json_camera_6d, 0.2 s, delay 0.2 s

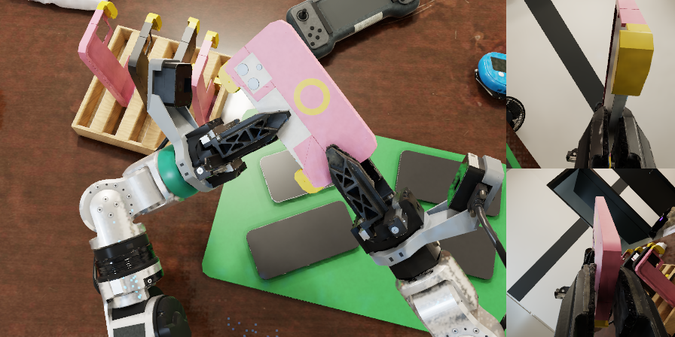R 83 -13 478, -59 -81 -5, 31 -28 91, 10. L 27 -46 487, 83 -39 -41, -32 28 -91, 7. Camera 705, 0 -32 -95
{"right": {"position": [0.083, -0.013, 0.478], "rotation": [0.746, -0.519, -0.417, 0.310, -0.282, 0.908], "gripper": 0.010}, "left": {"position": [0.027, -0.046, 0.487], "rotation": [-0.464, -0.879, -0.109, -0.316, 0.280, -0.907], "gripper": 0.007}}

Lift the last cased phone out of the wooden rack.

{"right": {"position": [0.082, -0.013, 0.478], "rotation": [0.746, -0.520, -0.415, 0.309, -0.282, 0.908], "gripper": 0.000}, "left": {"position": [0.027, -0.046, 0.488], "rotation": [-0.464, -0.879, -0.109, -0.316, 0.279, -0.907], "gripper": 0.034}}
